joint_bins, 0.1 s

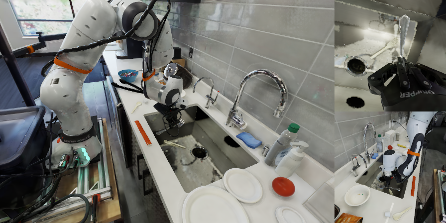R joints -3 35 12 -131 -29 165 20, 479 121 109, -1 0 -100, -25 97 0, 9. Camera 132 -616 787, 32 76 -57, 93 -36 5

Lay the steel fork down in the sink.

130 133 125 131 127 131 129 1
